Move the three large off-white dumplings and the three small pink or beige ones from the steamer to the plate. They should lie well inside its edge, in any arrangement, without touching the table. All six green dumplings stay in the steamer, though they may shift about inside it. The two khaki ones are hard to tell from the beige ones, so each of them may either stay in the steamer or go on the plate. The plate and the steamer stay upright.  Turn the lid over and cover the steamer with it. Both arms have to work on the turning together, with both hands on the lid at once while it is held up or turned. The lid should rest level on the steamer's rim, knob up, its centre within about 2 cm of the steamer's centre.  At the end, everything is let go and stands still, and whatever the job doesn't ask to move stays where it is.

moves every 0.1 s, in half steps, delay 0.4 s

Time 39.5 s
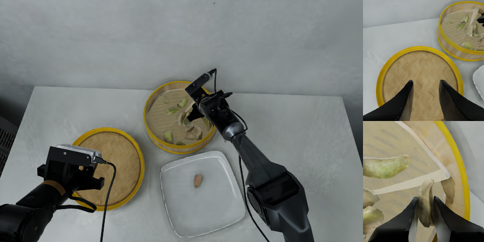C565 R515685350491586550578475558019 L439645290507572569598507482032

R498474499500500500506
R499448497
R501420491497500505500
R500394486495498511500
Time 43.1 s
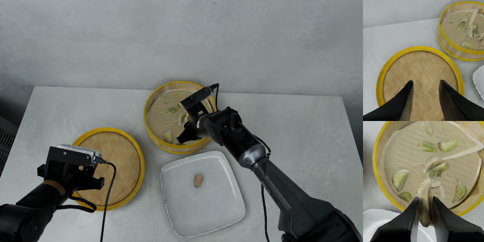C565 R504662318471589535581503559017 L439645290507572569598507482032

R482504420498496499500
R488508438
R489510439499496497500
R489512431
R491512421499498497500
R491510440
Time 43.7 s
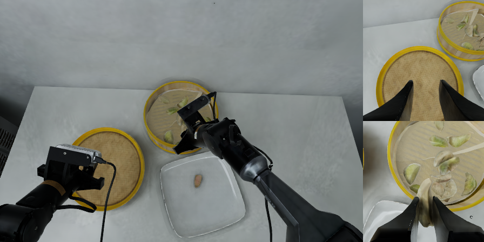C565 R502661309470589534579504561017 L439645290507572569598507482032

R493518441499498497500
R490524434499496497500
R490532423
R492526442
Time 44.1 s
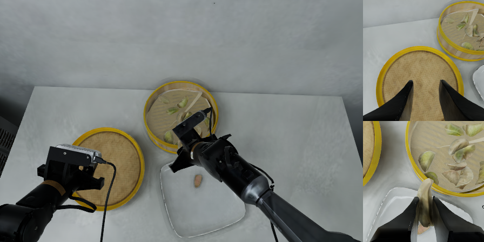C565 R499661298469589534578504562017 L439645290507572569598507482032

R496540455499498497500
R495556459
R497572453499496497500
R496554465
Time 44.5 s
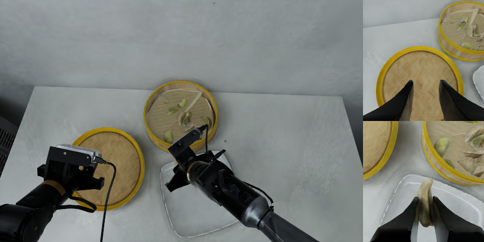C565 R497664287469589533577503564017 L439645290507572569598507482032

R500558481
R502562494
R503568495498498496500
R506564494496498495500
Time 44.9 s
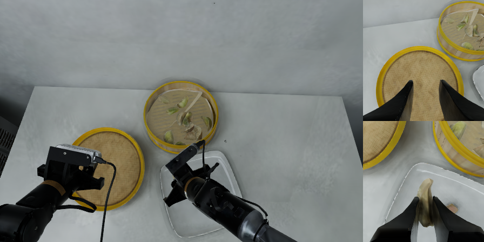C565 R496671280468589533576503565017 L439645290507572569598507482032

R506556494498498496500
R506546494
R508538495
R508534495497500493500
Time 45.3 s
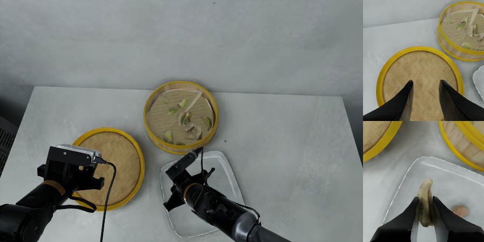C565 R495679278467589533576504565017 L439645290507572569598507482032

R508534495497498493500
R509536494497498493500
R508534495
R509534494
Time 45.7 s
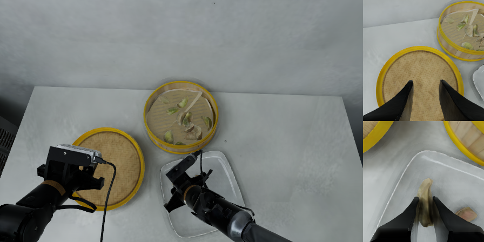C565 R495684278467589533575504566017 L439645290507572569598507482032

R509528494
R509524494
R509520494
R509518494
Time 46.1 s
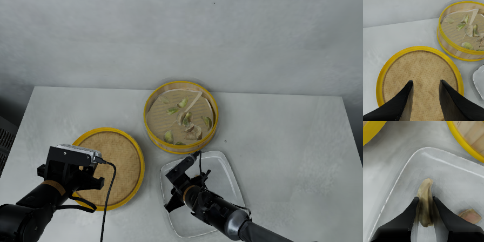C565 R495686278468589532575503566017 L439645290507572569598507482032

R509518494
R509518494
R509516494
R505510496
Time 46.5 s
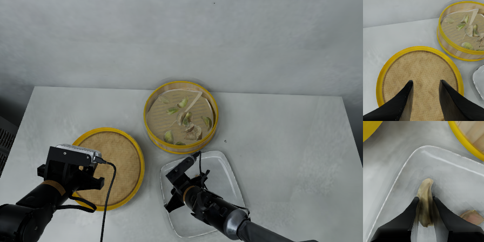C565 R495687279468589533575503566017 L439645290507572569598507482032

R503504499
R501504498
R503504499
hold
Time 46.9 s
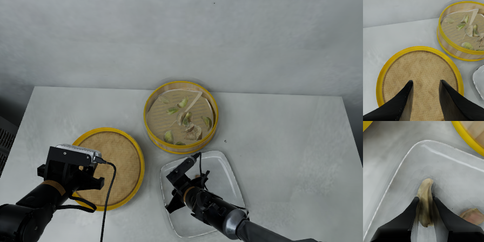C565 R495689278469590532575502566017 L439645290507572569598507482032

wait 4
R502472501500502500521
R501442506501502498521
R499416509503502499512
R492418512
R506418516506504506500
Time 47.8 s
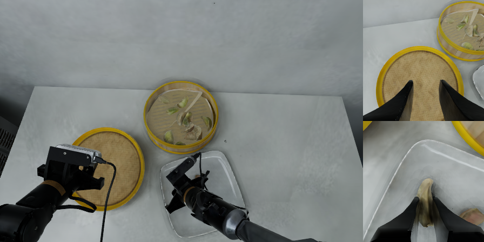C565 R496689278469590532575502566025 L439645290507572569598507482032

R525418521504508505500
R536410525504510505500
R527426524506508506500
R536436525506510506500 L515494521495500497500
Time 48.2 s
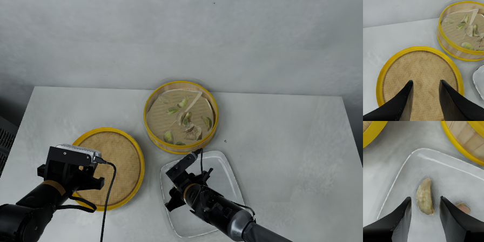C565 R496680278471590532576501565037 L439645290507572569598507482032

R550440529507512507500 L531488544490502494500
R563434535507516507500 L542484560485502490500
R551448528506512506500 L538490545486502491500
R554454523506514506500 L541496543484504492500
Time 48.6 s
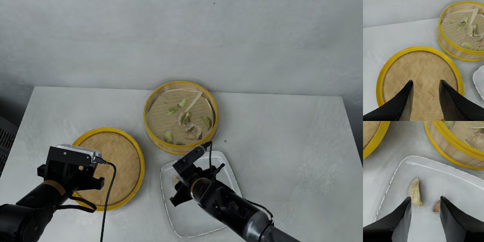C565 R501671281472590534579502562037 L439645291507572569598507482032

R564456522506516506500 L548498547484506492500
R577452525507518507500 L556500557482506491500
R558460520507514504500 L545502541485506493500
R560460517507514504500 L546506539484506492500
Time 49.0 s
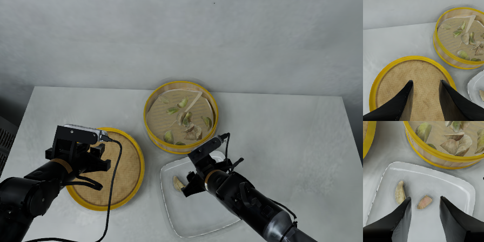C565 R510664286472588538584502555037 L444642300511576564598502482032

R567460514507516504500 L553508543482506491500
R582458516508520505500 L562512551482508491500
R561464513508516505500 L550510534485508493500
R563466509510516504500 L551516532486508491500
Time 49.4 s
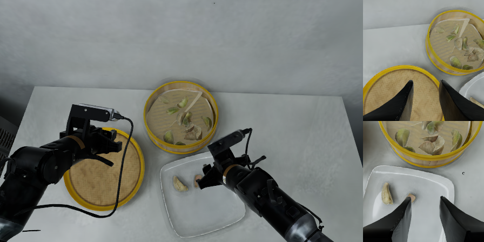C565 R520659289474587543588503547037 L451642308515580559598497480032

R569464506510518504500 L557518536485508490500
R583462508511520505500 L566522545483510489500
R562466506510516504500 L553518529485510493500
R563468502511516502500 L555522525485510493500
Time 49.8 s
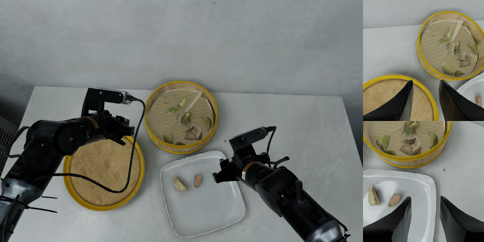C565 R531655291478585548593503537037 L459644317521583552597490478032

R569466499511518502500 L560526529484512492500
R585464497512522503500 L568532534482514491500
R565468499511516502500 L554528523485512493500
R564470493511516502500 L555532518485512493500
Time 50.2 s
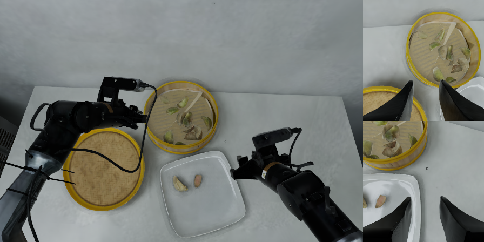C565 R543652292482583552596503528037 L467647324526585545596483476032

R570468487513518501500 L559536519486512491500
R582466483514522500500 L567542521485514490500
R561468489512518500500 L554534513485512493500
R559468485514518500500 L552538512487512494500
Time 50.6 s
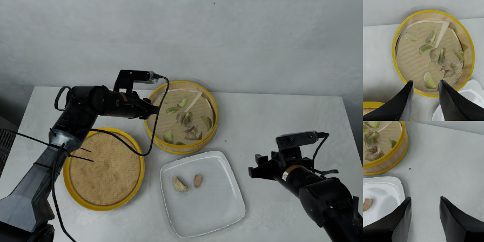C565 R554649291488581557598503517037 L475653330532587537594477473032

R568468479514520500500 L554544513489512495500
R574470473514522500500 L557550515490512494500
R560470481513518499500 L550544508490510496500
R531476492510510499500 L540540504492508497500
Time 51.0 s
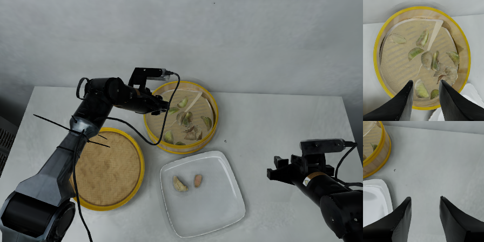C565 R566647288495579561600502506037 L483659334538588530591471471032

R513480499508504498500 L536534504494508498500
R504482500507502500500 L531530503495506497500
R503482502507502500500 L529526499497506498500
R503482502507500500500 L525522497497504498500
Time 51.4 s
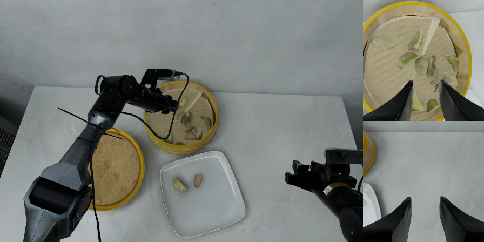C565 R575645285502577564600502496037 L489666337540588525589468469032

R503482502507500500500 L524516499
R503486502507500500500 L523514501
R501490503 L521512501498504499500
R501494503 L521512501
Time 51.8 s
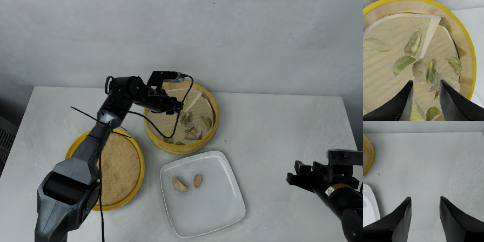C565 R575644285502576564600502495037 L492672339541588523589467468032

L520512498
L518510495
L515504491
L513502491
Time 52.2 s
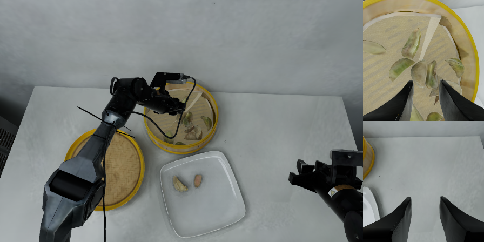C565 R576643285503574567600501495037 L494675340542588522588466467032

L511500490
L511500490
L511500490
L508502491
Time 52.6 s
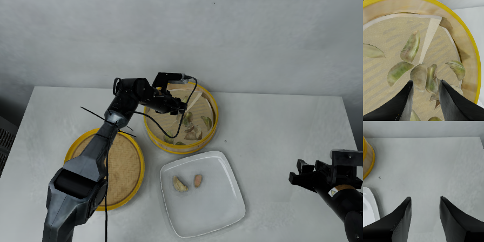C565 R576643285502574567600502495037 L495676341542588522588466467032

L504502493
hold
hold
hold
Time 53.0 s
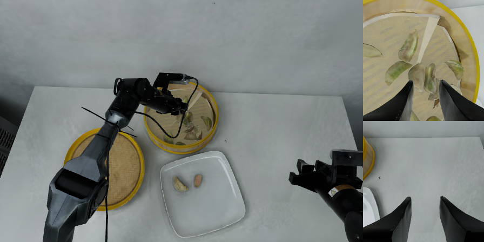C565 R576643285502574567600502495037 L496676340542588521588466466032

L500512500507502504500
L500522500512504510500
L500526504520506513500
L498522511525506516500
L496524514521504511500
L494524513515502507500
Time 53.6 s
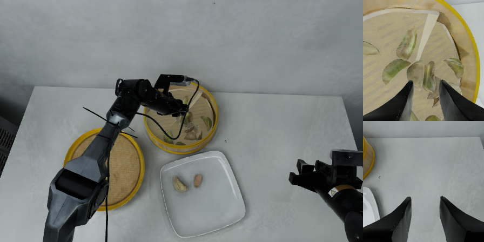C565 R576643285502574567600502495037 L497677339542589521588466466032

L494522513510502504500
L495518511508502503500
L496514510506502502500
L497518508
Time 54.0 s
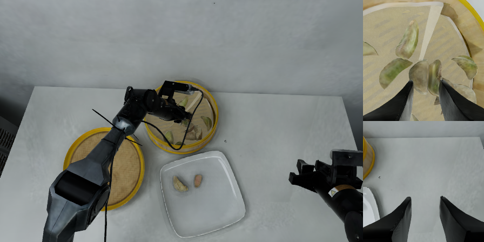C565 R576643285502574567600502495037 L497683338537589526589475462032

L497520508
L498522506
L498522506
L498518506
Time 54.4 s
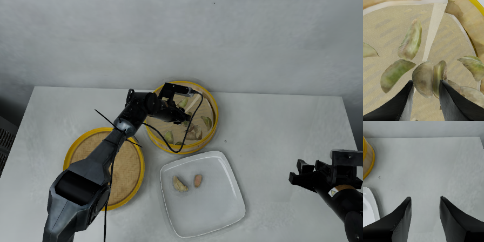C565 R576643285502574567600502495037 L497685339536589528589477460032

L498512506
L498510506
L497508505
L497508505
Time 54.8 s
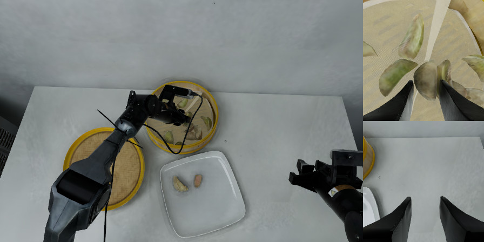C565 R576643285502574567600502495037 L497688339536589528589477460032

L497508505
L497508505
L497508505
L498506503
L498506503
